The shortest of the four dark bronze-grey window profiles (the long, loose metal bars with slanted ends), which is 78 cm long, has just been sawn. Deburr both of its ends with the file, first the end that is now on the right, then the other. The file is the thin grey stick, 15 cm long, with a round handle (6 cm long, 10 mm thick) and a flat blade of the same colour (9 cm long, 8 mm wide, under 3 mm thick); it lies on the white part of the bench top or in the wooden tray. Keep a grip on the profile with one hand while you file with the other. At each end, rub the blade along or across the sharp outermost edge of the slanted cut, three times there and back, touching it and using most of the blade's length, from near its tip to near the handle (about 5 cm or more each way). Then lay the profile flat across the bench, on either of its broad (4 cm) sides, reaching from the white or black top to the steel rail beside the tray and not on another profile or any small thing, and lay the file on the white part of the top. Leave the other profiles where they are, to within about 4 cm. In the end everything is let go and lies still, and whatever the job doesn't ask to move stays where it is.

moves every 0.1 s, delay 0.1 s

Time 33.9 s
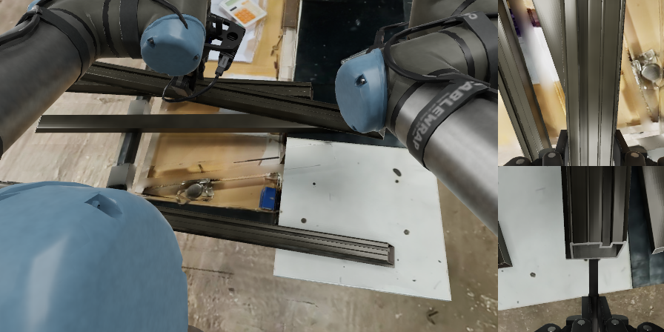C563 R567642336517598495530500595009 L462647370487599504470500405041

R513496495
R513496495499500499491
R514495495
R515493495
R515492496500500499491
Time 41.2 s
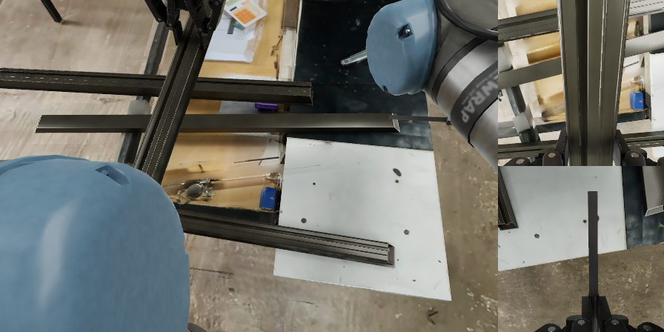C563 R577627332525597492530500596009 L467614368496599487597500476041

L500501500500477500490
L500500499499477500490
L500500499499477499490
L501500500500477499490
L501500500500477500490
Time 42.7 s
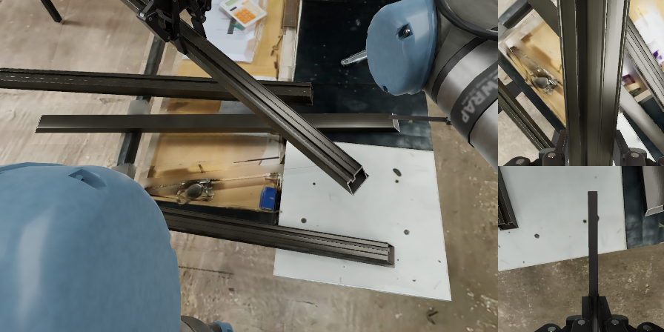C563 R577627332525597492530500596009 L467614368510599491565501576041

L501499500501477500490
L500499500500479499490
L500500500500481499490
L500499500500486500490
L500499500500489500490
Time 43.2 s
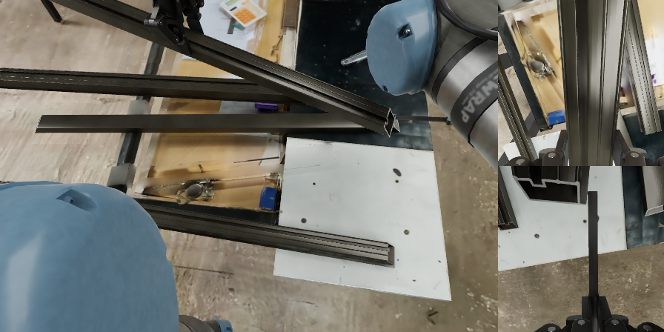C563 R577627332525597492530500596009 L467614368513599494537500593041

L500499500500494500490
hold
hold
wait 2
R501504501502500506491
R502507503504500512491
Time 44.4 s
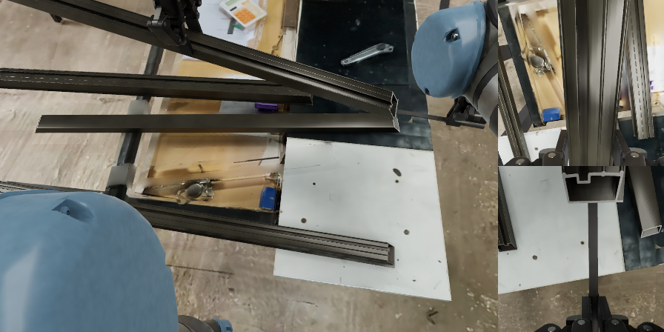C563 R579629333505600498530500595009 L467614368513599495530500595041

R502494500
R495496502
R489497503500500499491
R484498505
R484499505
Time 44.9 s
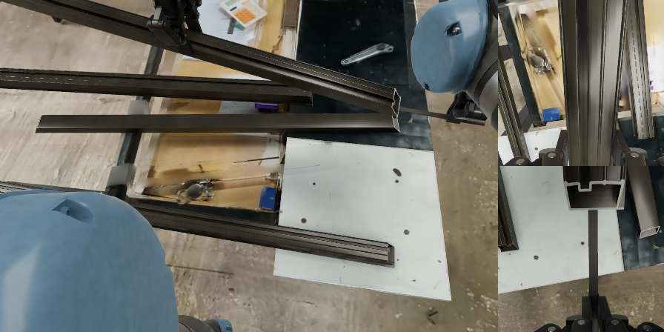C563 R577627334506600498530500595009 L467614368513599495530500595041

R484499505
R483499505499500499491
R484498505
R485499505
R485499505
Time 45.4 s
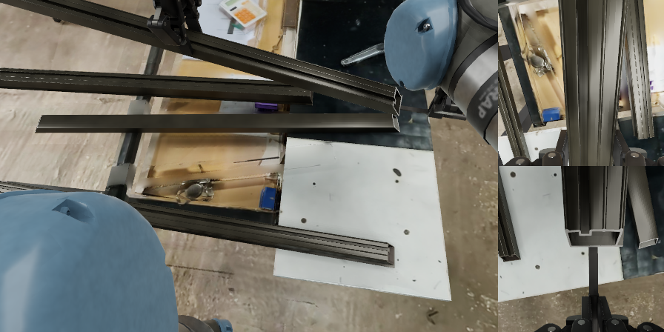C563 R569626336507600498530500595009 L467614368513599495530500595041

R484499505
R484498505
R484498505500500499491
R488499504
R494498502
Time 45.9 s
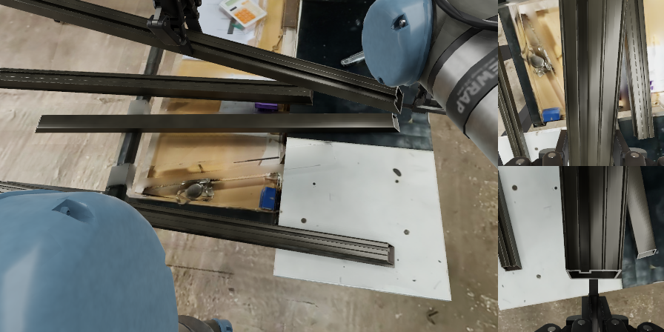C563 R563625338507600498530500595009 L467614368513599495530500595041

R499497500499500499491
R505495498
R511495497
R515495496
R515495496
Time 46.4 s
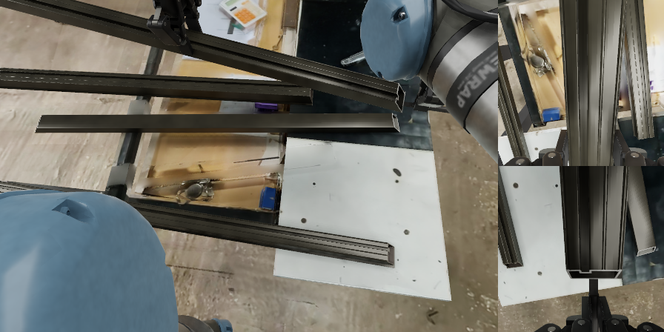C563 R565623337509600497530500595009 L467614368513599495530500595041

R515494496500500499491
R515494496
R515494495
R512496496
R513496496
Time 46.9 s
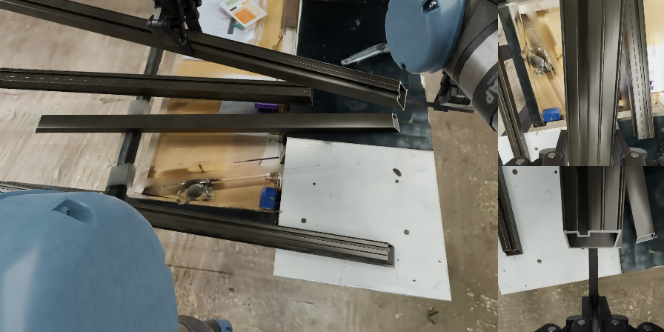C563 R571621336509600497530500595009 L467614368513599495530500595041

R513496496500500499491
R515494495
R515494496
R515494496
R514495496499500499491
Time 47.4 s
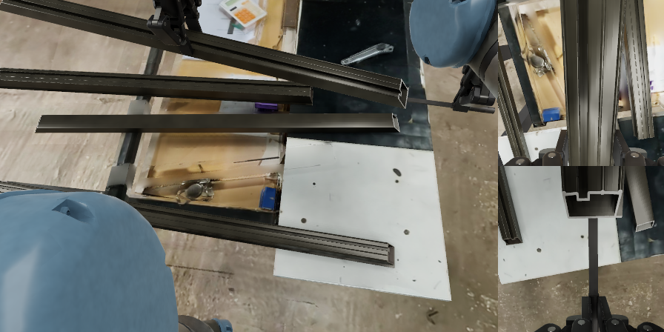C563 R578619334510599497530500595009 L467614368513599495530500595041

R508496498
R503497499
R494498502
R488499504
R484499506
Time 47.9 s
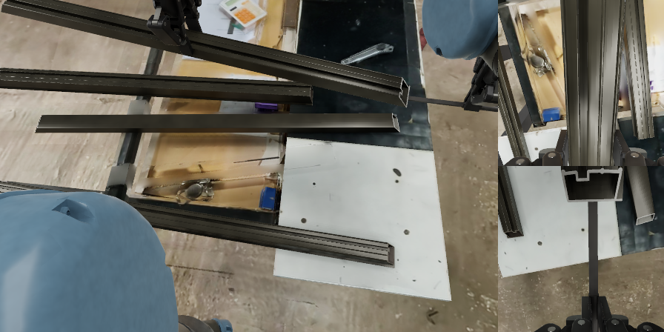C563 R579617333511599496530500595009 L467614368513599495530500595041

R484500505500500499491
R484499505
R483499505
R484499505
R484500505
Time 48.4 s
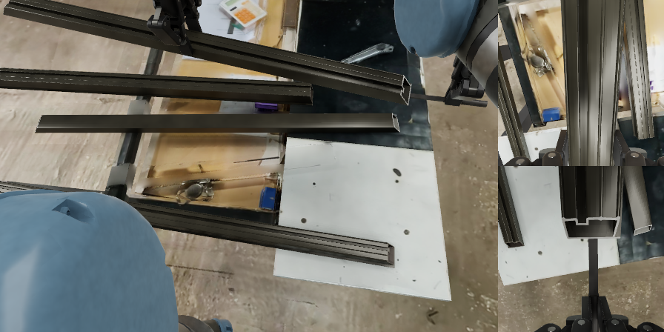C563 R572617335512599496530500595009 L467614368513599495530500595041

R484500505499500499491
R484500505
R484499505
R484499505
R488500504
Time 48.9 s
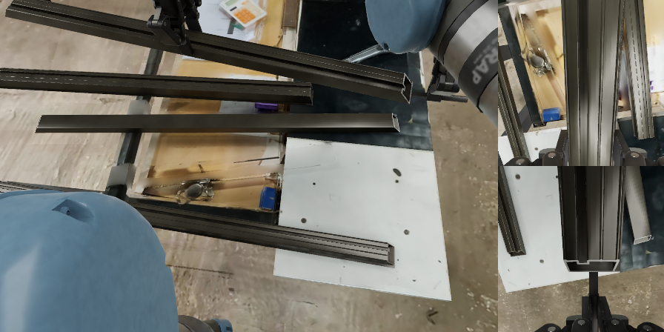C563 R565617338513599496530500595009 L467614368513599495530500595041

R494499502
R499497500500500499491
R504495498
R510494497
R514493496
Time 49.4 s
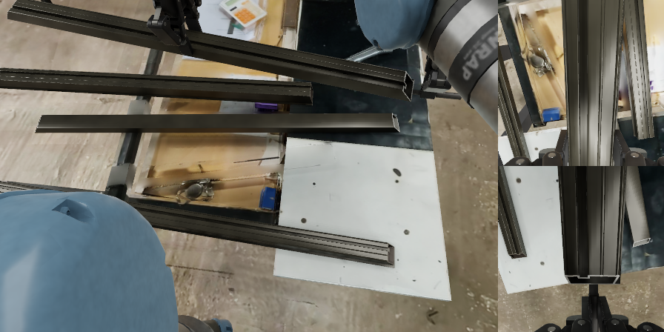C563 R564615338514599496530500595009 L467614368513599495530500595041

R515493496500500499491
R515493495
R515494496
R515494496
R512495497499500499491
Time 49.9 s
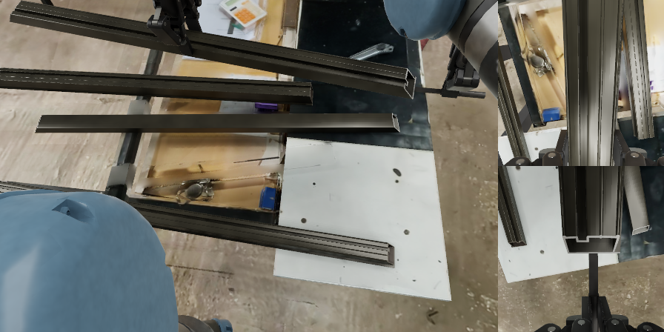C563 R571612336515599495530500595009 L467614368513599495530500595041

R512494496
R512494496
R514494496
R514493496
R515493496
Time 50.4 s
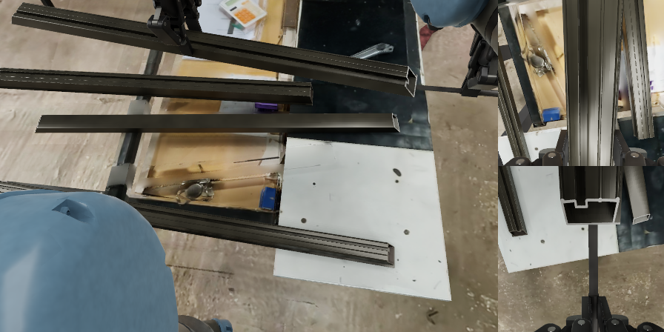C563 R577610334516599494530501595009 L467614368513599495530500595041

R513494496500500499491
R508495498
R503497499
R495498502
R489500503
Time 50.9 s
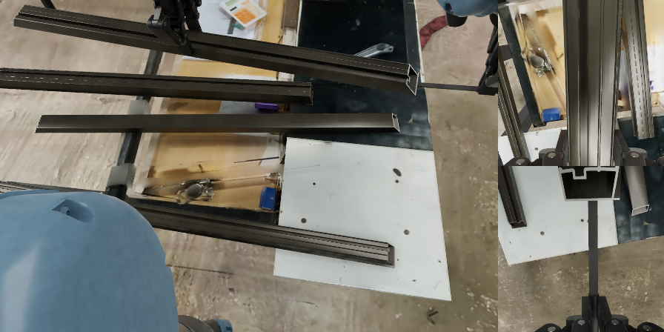C563 R581608333516598494530500595009 L467614368513599495530500595041

R483500505500500499491
R483501505
R483500506
R484500505
R484500505
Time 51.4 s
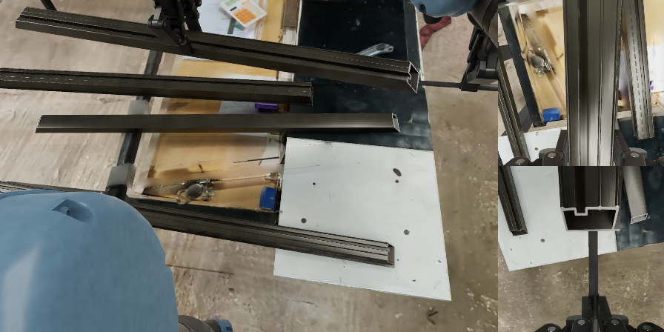C563 R574608335517598495530500595009 L467614368513599495530500595041

R484501505499499499491
R484501505
R484500505
R484500505
R483500505
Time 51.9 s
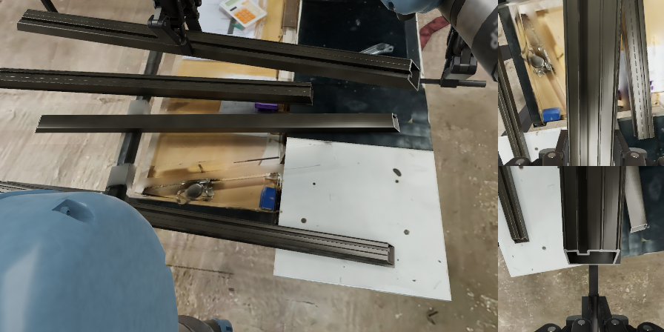C563 R567607337518598494529500596009 L467614368513599495530500595041

R488501504
R494499502500500499491
R498497501
R504494499
R510493497500500499491
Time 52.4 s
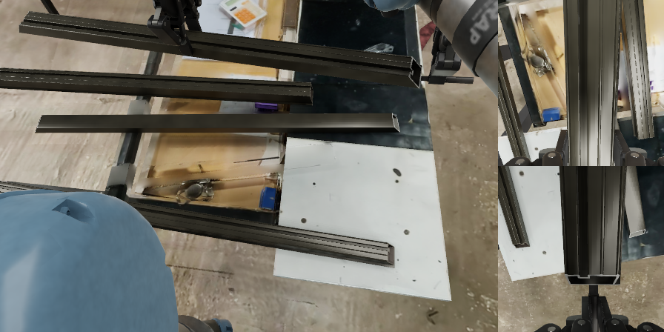C563 R564607338519598494529500596009 L467614368513599495530500595041

R514493496
R514493496
R514493496
R515493495499500499491
R515492495
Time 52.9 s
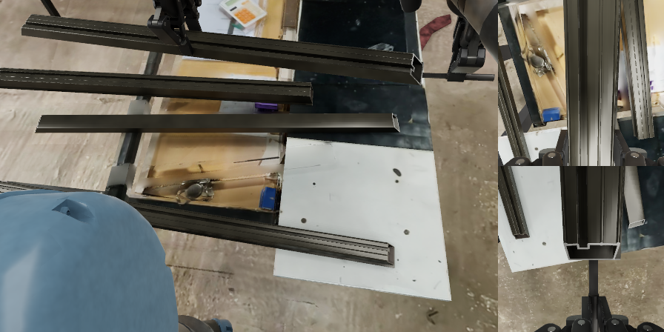C563 R570603336520598494529500596009 L467614368513599495530500595041

R511494497
R511494497
R512494497
R515492496
R514492496500500499491
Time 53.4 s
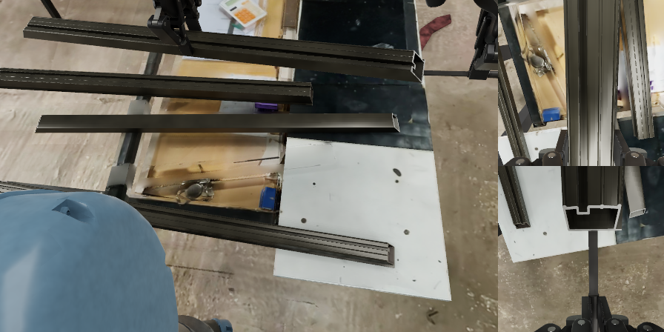C563 R575601334521598493529501596009 L467614368513599495530500595041

R514492496
R512493496
R513494496
R513494496
R513495496
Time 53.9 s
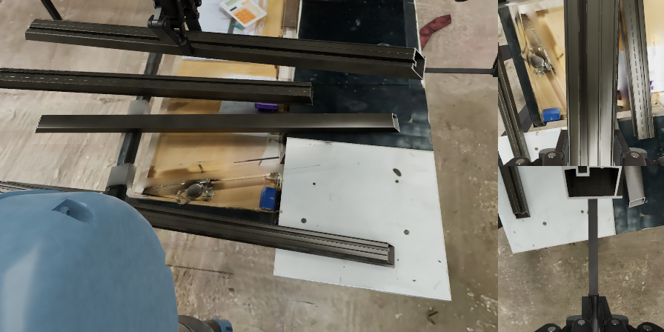C563 R581598333522597493530500596009 L467614368513599495530500595041

R524484493
R537474489
R530478491
R513491496
hold
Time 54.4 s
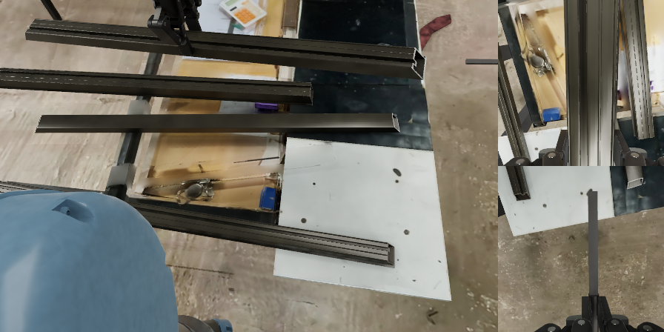C563 R592590329522597493530500596009 L467614368513599495530500595041

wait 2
L499505500
L495520501500498501490
L489541501501495502490
L483561499501492503490
L480575494500491504490
L479582487500490504490
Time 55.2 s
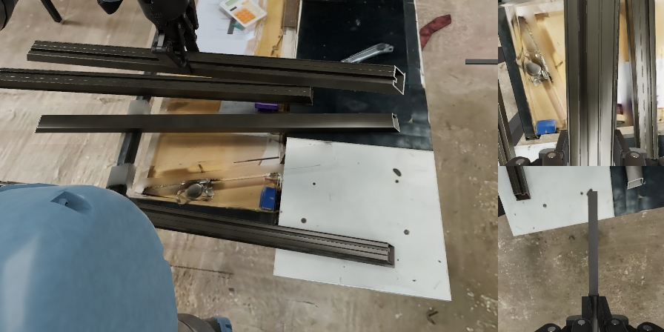C563 R592590329522597493530500596009 L462633368510599498522500598041

L479585479500490504490
L480581472501489504490
L483573468500490504490
L487561468500491503490
L491546473500493503490
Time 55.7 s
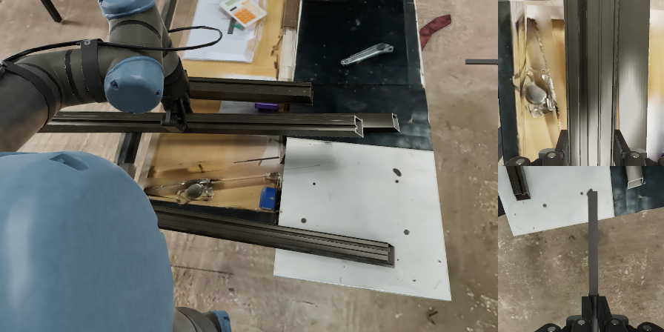C563 R592591329522597493530500596009 L454668356505600499506501600041

L494528481501496502490
L497512491
L499503498
hold
hold
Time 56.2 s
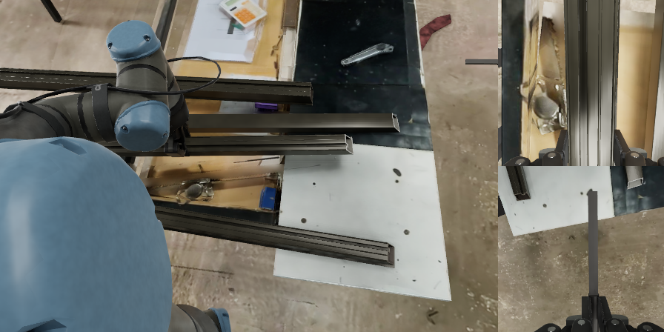C563 R592591329522597493529500596009 L452675351503600500503500600041

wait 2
R499503502
R497513507500498500491
R494528515499495502491
R491544522499492503491
R488556526499490505491
R487567527499488505491
R485575526499487506491
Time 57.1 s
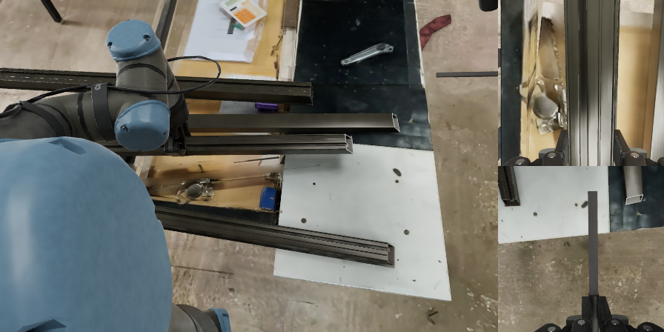C563 R589607338518598495519502598009 L452675351503600500503500600041

R486582522499485506491
R486585517499485507491
R487587510499484506491
R487584503500484506491
R489580496500484506491
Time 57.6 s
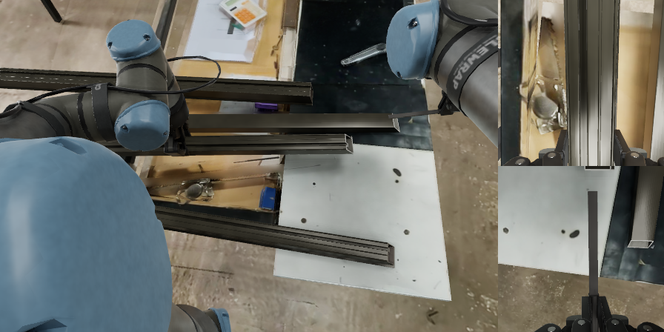C563 R582644347510599497495503600009 L452675351503600500503500600041

R490573492500485506491
R492565488500487505491
R493555486501488504491
R494544485501490504491
R496532488501492503491
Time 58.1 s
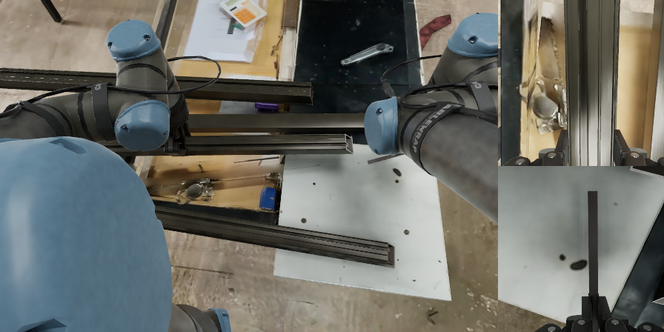C563 R578674343502600500473501596009 L452675351503600500503500600041

R497519491500495502491
R499509495
R500503498
hold
hold
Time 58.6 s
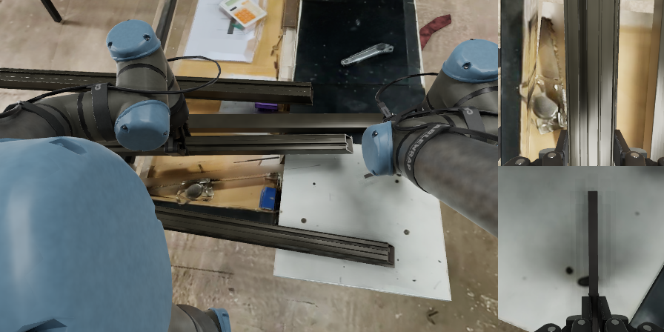C563 R577681340500600500468500595009 L452675351503600500503500600041

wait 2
R500502499 L500506500
R500504499 L499512500
R500506499 L499517499
R500504500 L499512498
R500505499 L500512499
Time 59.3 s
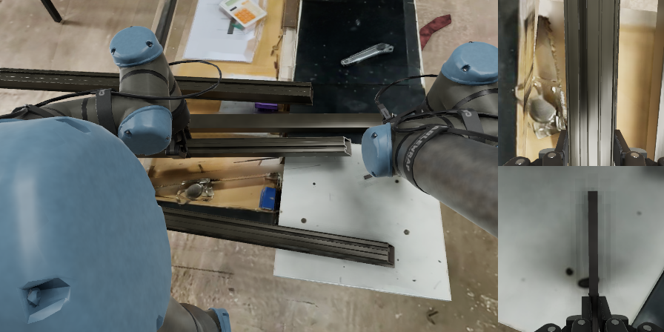C563 R577682340500600500468500595009 L452678352503600500503500600041

R500505499 L500513499
R500506499 L500517499
R500504500 L500512498
R500506500 L500509499
R500508500 L500508499
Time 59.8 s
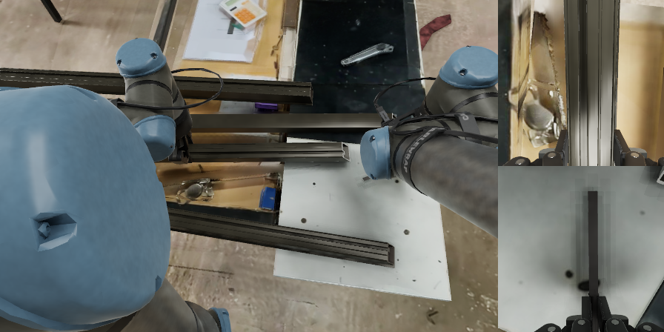C563 R577684340500600500468500595009 L452684351503600500503500600041

R500509499 L501509499
R500507499 L501507499
R500504499 L500504499
L500502499
R500500499500500500521 L500501499499499500521
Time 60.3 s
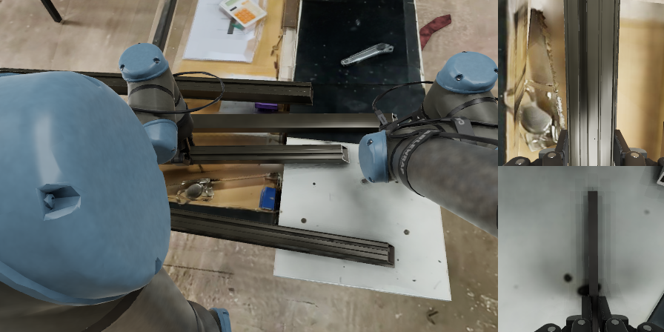C563 R577686340500600500468500595009 L452686352503600500503500600041

R500500499500500500521 L500501499499499500521
R500500500500500500521 L500501499499500500521
R500500501500500500510 L500501499500500500516
hold
hold
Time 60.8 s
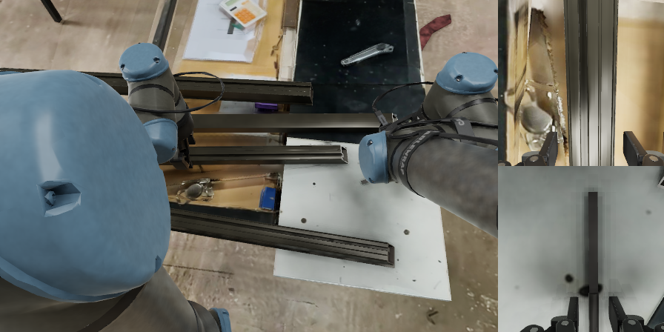C563 R578687340500600500468500595030 L453687351503600500503500600062

hold
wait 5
R500492500 L500492500
R500485499 L500485500
R500468500 L499468500
R500458500 L499458501
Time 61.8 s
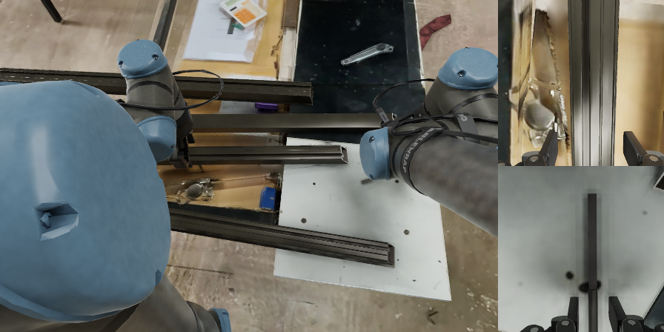C563 R578682340500600499468501595030 L453682351503600499502501600062

R500448501 L499447501
R500446500 L500446501
R500452501 L500451501
R500459501 L500459501
R500478500 L500477500
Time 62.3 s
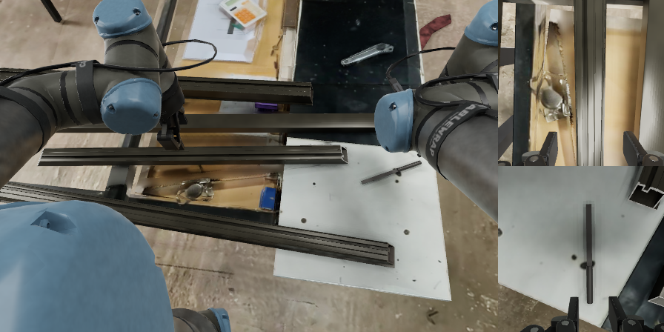C563 R578662340500600500468500595030 L452662351503600499502500600062

R500490500 L500490500
hold
hold
hold
hold
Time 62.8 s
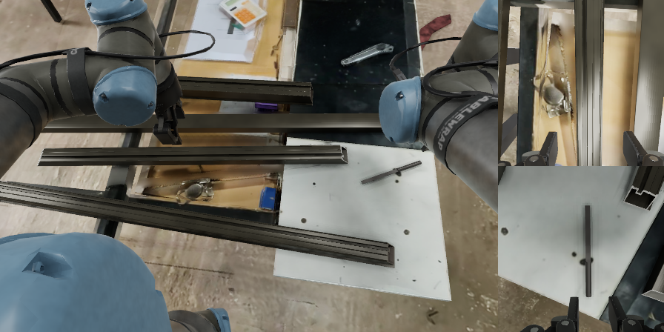C563 R578658340500600500468500595030 L452658351503600500502500600062

hold
hold
hold
hold
hold
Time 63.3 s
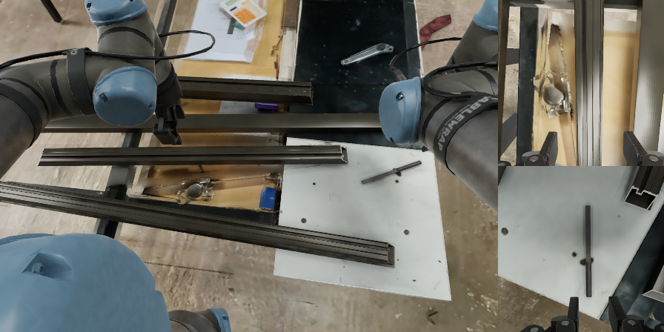C563 R578658340500600500468500595030 L452658351503600500502500600062

hold
hold
hold
hold
hold
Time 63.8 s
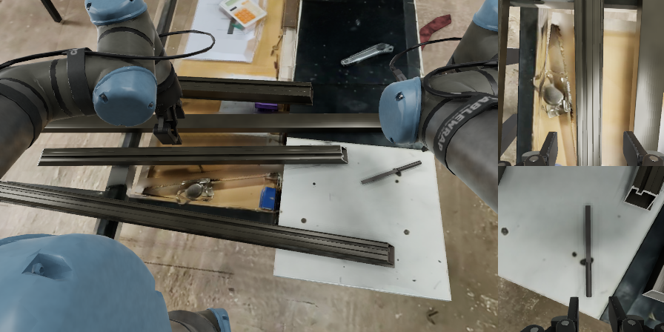C563 R578658340500600500468500595030 L452658351503600500502500600062

done
